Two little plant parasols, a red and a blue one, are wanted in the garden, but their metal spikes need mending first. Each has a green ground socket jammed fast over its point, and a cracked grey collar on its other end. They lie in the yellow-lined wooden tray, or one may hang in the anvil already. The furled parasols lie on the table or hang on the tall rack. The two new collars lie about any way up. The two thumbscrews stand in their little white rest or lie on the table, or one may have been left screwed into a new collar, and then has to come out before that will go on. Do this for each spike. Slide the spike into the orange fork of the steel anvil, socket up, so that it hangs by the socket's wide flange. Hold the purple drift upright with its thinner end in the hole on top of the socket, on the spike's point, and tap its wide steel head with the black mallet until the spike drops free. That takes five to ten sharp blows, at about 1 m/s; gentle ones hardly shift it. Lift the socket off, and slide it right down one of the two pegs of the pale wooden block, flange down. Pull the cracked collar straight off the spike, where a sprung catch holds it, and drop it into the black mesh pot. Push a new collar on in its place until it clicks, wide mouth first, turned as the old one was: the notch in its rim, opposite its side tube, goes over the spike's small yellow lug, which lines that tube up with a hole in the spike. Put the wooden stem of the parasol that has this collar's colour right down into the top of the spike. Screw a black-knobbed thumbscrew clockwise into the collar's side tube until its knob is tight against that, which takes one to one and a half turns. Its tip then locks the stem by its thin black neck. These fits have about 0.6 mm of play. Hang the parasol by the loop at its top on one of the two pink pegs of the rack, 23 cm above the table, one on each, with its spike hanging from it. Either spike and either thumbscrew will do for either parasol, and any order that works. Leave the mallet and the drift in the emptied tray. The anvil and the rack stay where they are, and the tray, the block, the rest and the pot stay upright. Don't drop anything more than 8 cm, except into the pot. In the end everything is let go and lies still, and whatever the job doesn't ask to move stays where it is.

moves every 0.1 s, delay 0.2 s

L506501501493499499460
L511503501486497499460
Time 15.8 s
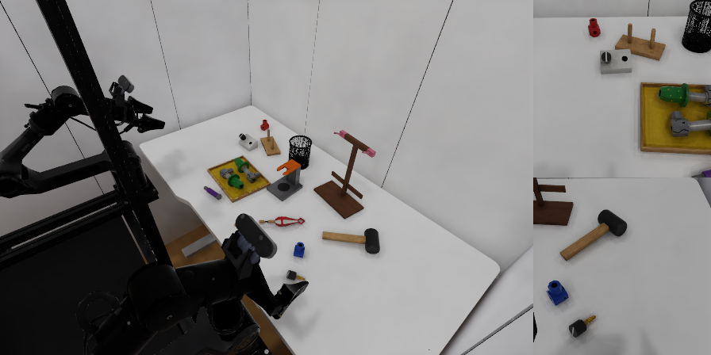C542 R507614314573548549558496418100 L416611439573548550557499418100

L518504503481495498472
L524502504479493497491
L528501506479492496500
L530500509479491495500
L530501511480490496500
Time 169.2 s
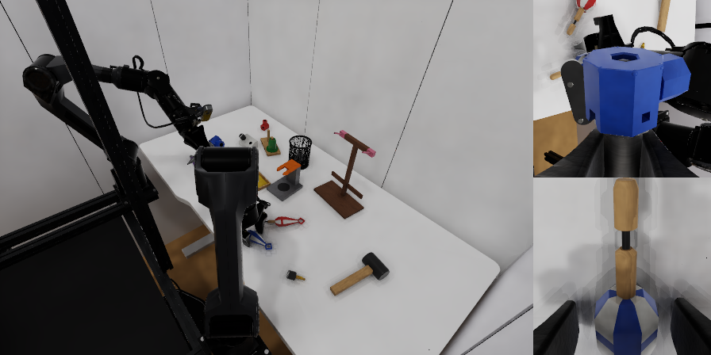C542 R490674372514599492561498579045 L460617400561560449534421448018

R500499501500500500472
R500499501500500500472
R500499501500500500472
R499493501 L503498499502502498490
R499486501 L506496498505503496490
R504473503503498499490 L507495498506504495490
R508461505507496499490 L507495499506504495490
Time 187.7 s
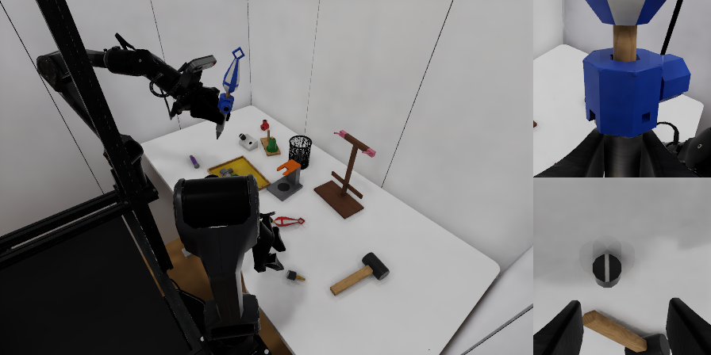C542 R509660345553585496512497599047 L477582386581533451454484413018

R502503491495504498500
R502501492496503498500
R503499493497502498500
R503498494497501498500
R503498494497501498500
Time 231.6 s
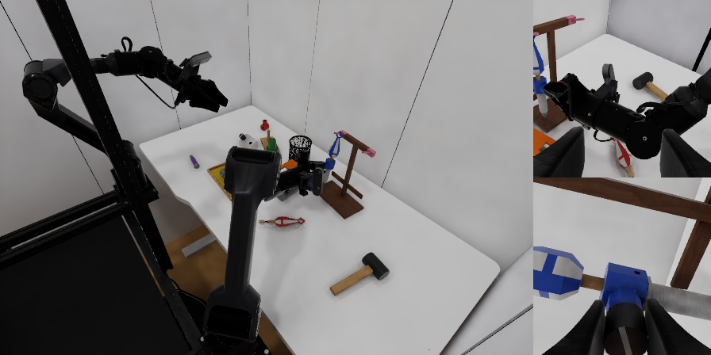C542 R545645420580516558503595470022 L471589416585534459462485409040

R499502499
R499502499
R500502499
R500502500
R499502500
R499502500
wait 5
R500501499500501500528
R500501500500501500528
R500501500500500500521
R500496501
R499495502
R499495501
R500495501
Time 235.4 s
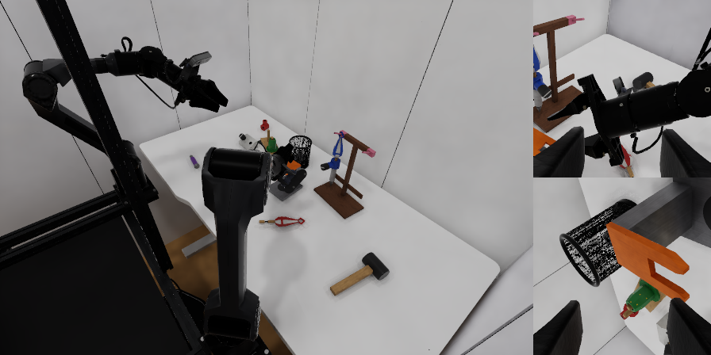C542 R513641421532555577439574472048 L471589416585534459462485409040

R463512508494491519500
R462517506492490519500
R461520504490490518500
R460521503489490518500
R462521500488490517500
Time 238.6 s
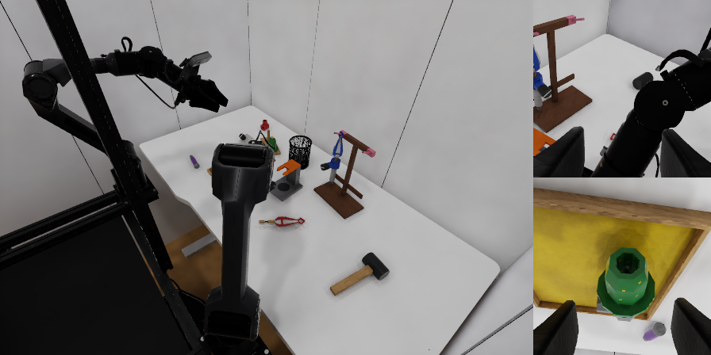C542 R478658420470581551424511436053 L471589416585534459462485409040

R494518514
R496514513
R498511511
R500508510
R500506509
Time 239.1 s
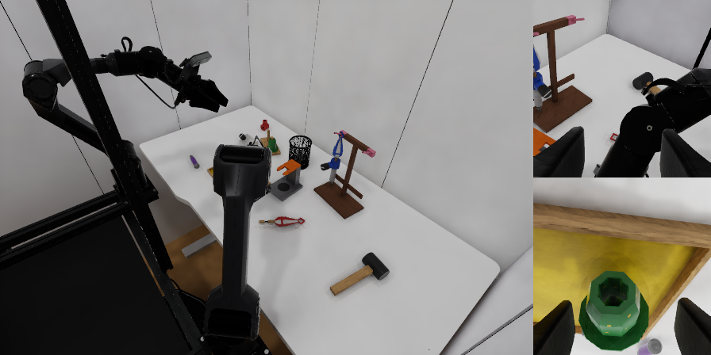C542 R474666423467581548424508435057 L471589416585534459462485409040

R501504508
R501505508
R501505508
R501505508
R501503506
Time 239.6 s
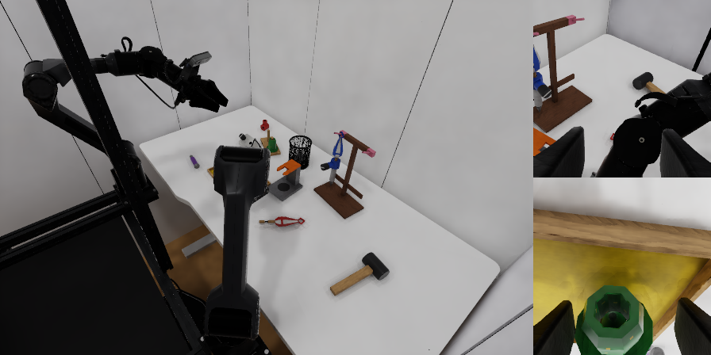C542 R473669425468581548424508435057 L471589416585534459462485409040

R502500505
R503499504
R504498504
R504499504
R503499504
R503499503
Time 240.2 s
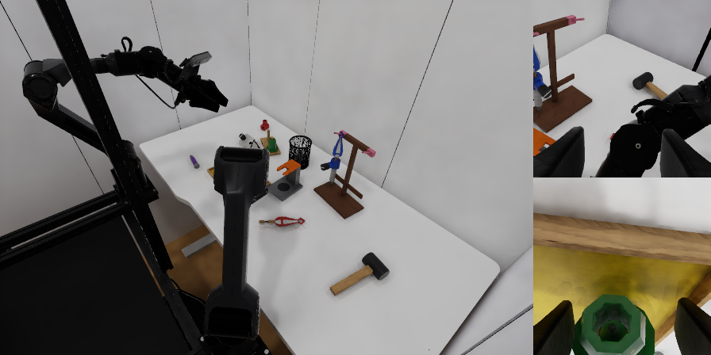C542 R472671426468581548424509435057 L471589416585534459462485409040

R502499501
hold
hold
hold
hold
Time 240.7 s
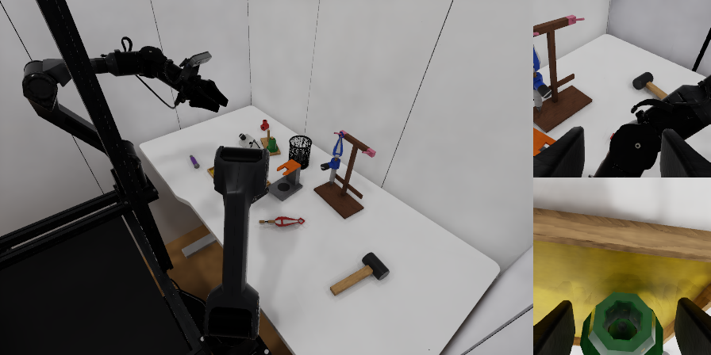C542 R473671427469581550424510436057 L471589416585534459462485409040

R500500500499500501460
R500500500499500501460
R500500500499500501460
R500500500500500500471
R500500500500500500471
R500500500500500500471
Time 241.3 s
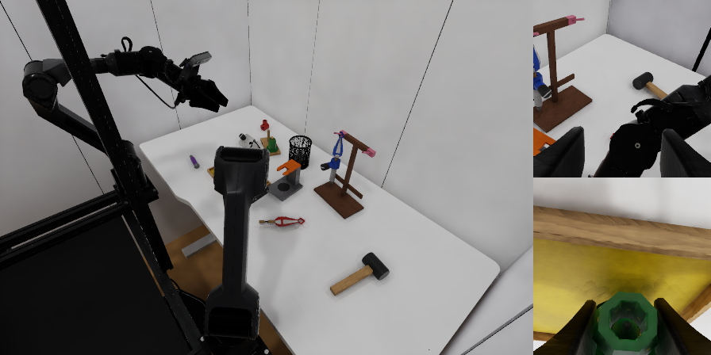C542 R473670427469581550424511436031 L471589416585534459462485409040

R500494500
R499488501
R501466500502495496490
R503444500503490492490
R505446498503486489490
R506458496503484487490
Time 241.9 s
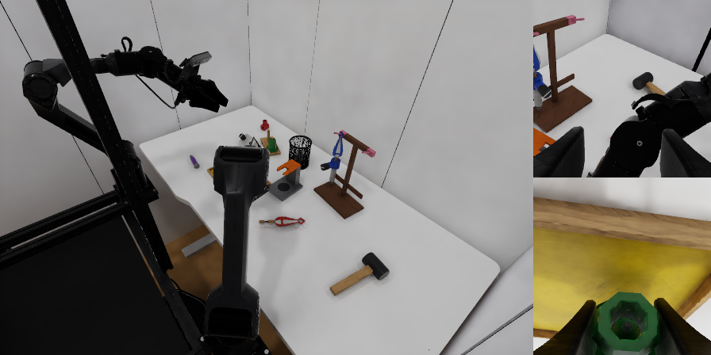C542 R473667427469582549426512434031 L471589416585534459462485409040

R507474492501484486490
R508482490499485485490
R511483489499486484490
R511482489499486484490
R512482487499486483490
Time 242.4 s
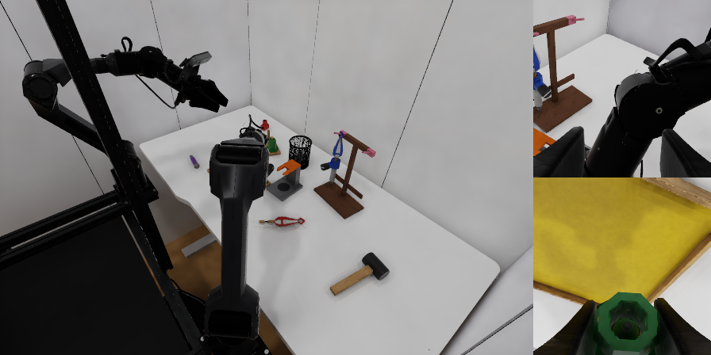C542 R476654425474587542445523420031 L471589416585534459462485409040

R513483486498486481490
R515484485497486480490
R517485485497487479490
R517486486497488480490
R517487487497489481490
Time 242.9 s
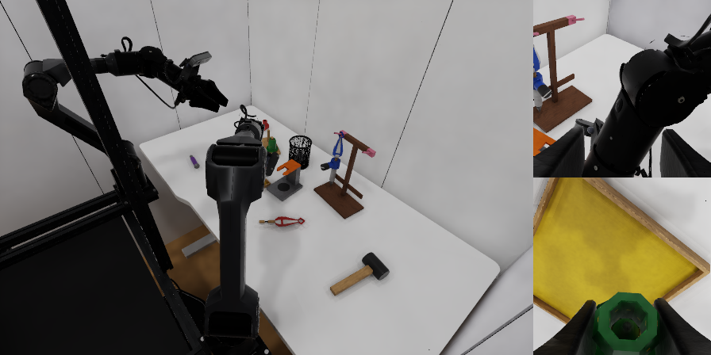C542 R482651419489593534468529410031 L471589416585534459462485409040

R516488489497490481490
R516488491498490481490
R516488493498490481490
R517488494499490481490
R516489495498490481490
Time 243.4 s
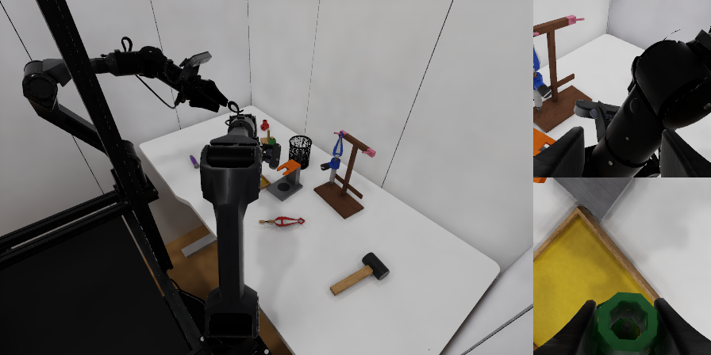C542 R490648414510596528490529405031 L471589416585534459462485409040

R516490496498490481490
R515491497498490481490
R514492499498490481490
R514492500498489480490
R513493502498489480490
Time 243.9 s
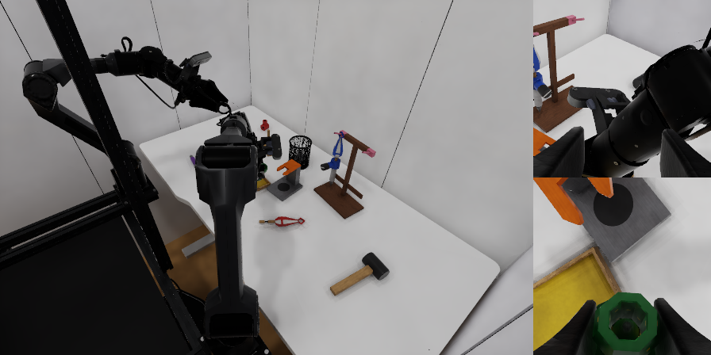C542 R496645414529591529511527404031 L471589416585534459462485409040

R512495502498489480490
R512497503497489481490
R511499503496488481490
R510500503496488481490
R509501503495487481490
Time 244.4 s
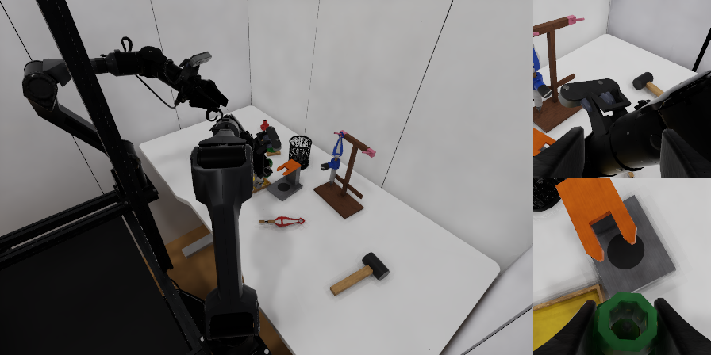C542 R501643415547582533531520407031 L471589416585534459462485409040

R509502504495487481490
R509503505496489485490
R508504506497492489490
R507504506498494493490
R506504505498495495490
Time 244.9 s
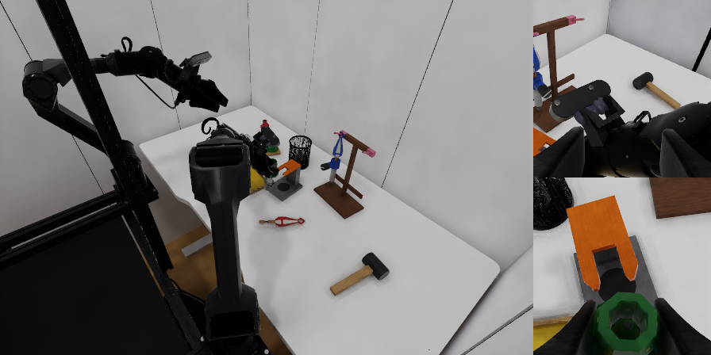C542 R506644417560572536546505412031 L471589416585534459462485409040

R507504505498495495490
R508504505498496495490
R509503504498496494490
R507501503499497496490
R504499502499497497490
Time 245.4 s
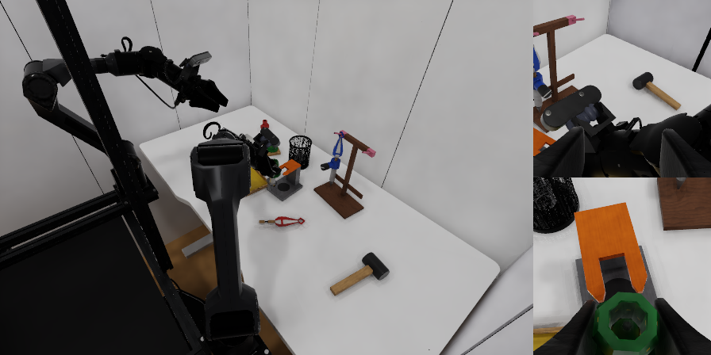C542 R508646419562569537551501414031 L471589416585534459462485409040

R503499501499498498490
R502499501
R502499501
R502498501
R502498501
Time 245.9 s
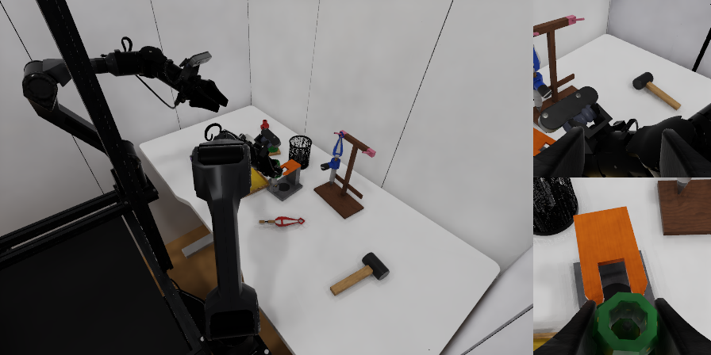C542 R509647419563568538552500414031 L471589416585534459462485409040

R501498501
R501499500
hold
hold
hold
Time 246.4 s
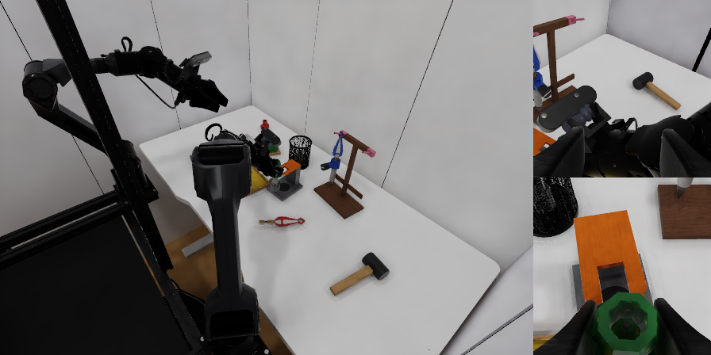C542 R509646420563568538553498415031 L471589416585534459462485409040

hold
R502500502
R504500504
R506500506
R506500508
R506500508
R505500508
R505501508
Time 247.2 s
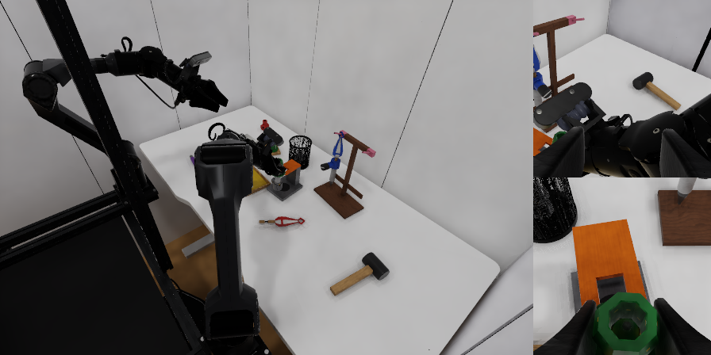C542 R512647421563567538553498415030 L471589416585534459462485409040

R505501508
R505501508501500500490
R505501509
R505501509
R506500509
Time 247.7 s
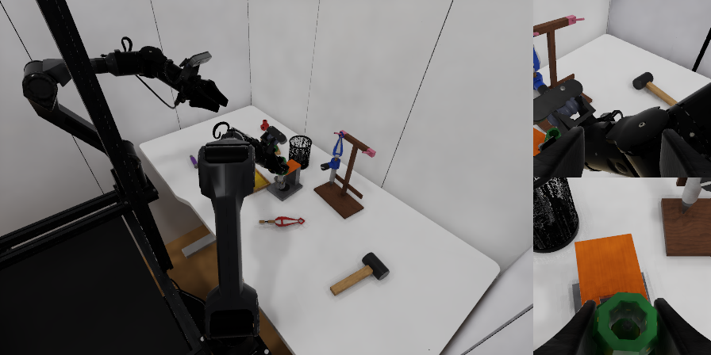C542 R514647423564567538553498415030 L471589416585534459462485409040

R504499507
R504501507
R504502507
R503502506
R501501504
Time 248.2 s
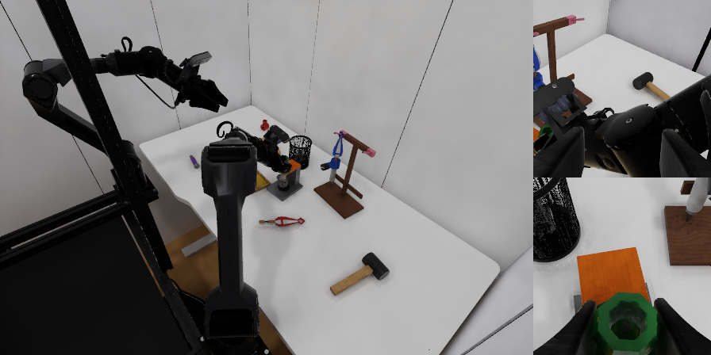C542 R516647426564567538553497416030 L471589416585534459462485409040

R500501503
R499501502
R499501502
R499501502
R499501502
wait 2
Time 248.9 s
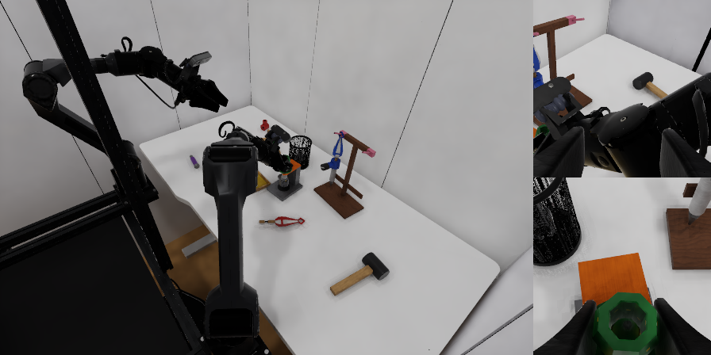C542 R517648427564567539553498416030 L471589416585534459462485409040

hold
hold
R500501500500499500518
R500501500500499500518
R500501499500500500514
hold
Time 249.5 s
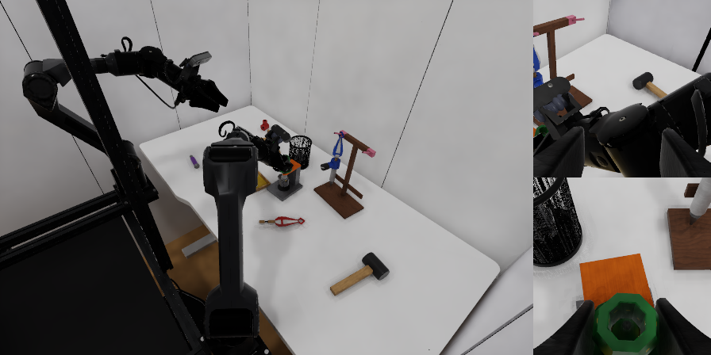C542 R517648427564567539553498415033 L471589416585534459462485409040

hold
hold
R497497497 L496512508506501504500
R493493495 L491523516512502508500
R485484488499499501500 L488529518515503511500
R478476480499499502500 L486529516515504511500
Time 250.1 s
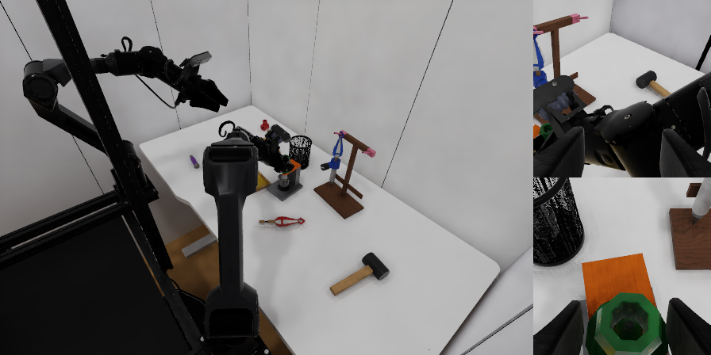C542 R517648427563567539554499416047 L471591418585536461463487408040

R475475477499498503500 L487525513513503510500
R485481469498496507500 L485527514514504511500
R496488461497494511500 L483530516515504513500
R500495471498495509500 L487522512511503510500
R508502474498495510500 L488520510510503509500
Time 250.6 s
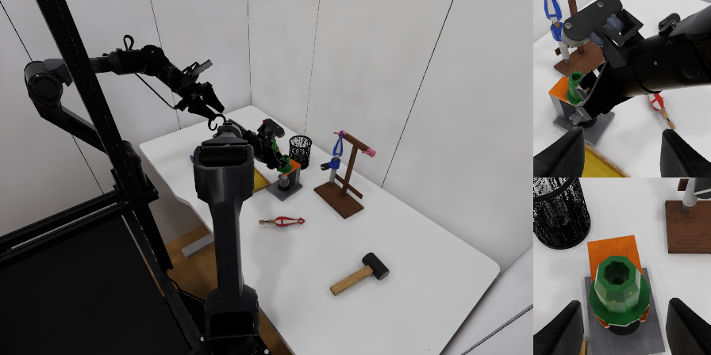C542 R510639419558570541557502418047 L466601425577554467461499408040

R515508472498495510500 L488519510509504508500
R520511467497495511500 L486521511510504510500
R515508476498496509500 L488516508508503508500
R515509478499497508500 L487517508508503508500
R518512477500497507500 L486518509508504509500
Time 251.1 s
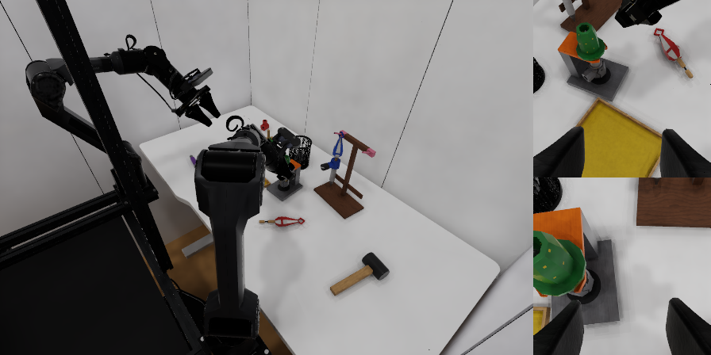C542 R516640406545579542560508420047 L461609430569567473458507410040

R523515473500497508500 L484521511509504510500
R517511480501498506500 L487518507507504509500
R516511480502498505500 L486519508507504509500
R517513478502498504500 L484522508508505510500
R521515474502498504500 L482524509508506512500
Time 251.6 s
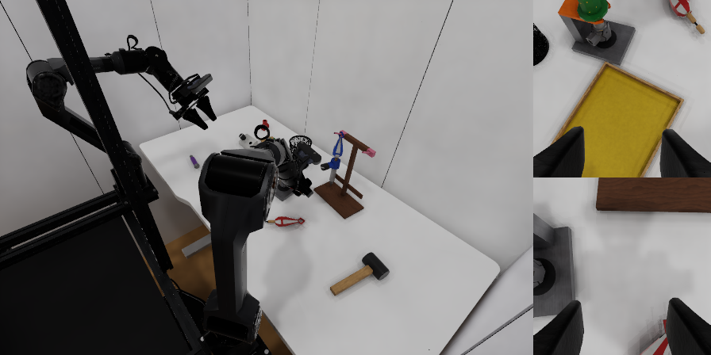C542 R525645396536583542560513421047 L457615434562576479454513412040

R519516473503499503500 L479529512510507515500
R516514474503499502500 L476533514511508517500
R513512475504499501500 L474536516512509518500
R511511475504499500500 L473537516512510518500
R509511471503500498500 L476533515511510516500
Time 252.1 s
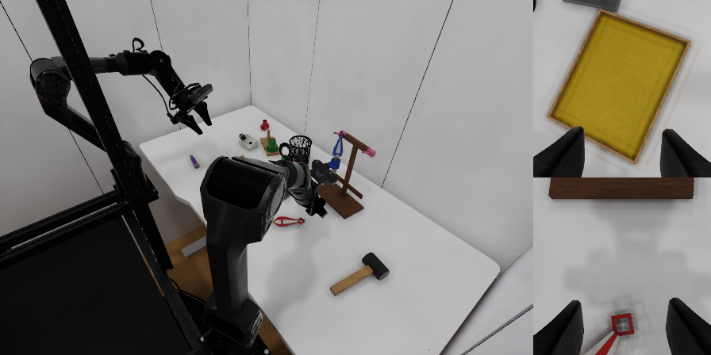C542 R532651384532584544561518422047 L450624439547587487446517418040

R507512466503500496500 L481529514510509514500
R507511464502500496500 L484526513508509512500
R506510463502501495500 L485526514508509512500
R506508462501502494500 L485527514508509512500
R506508461501503494500 L485528515508510512500
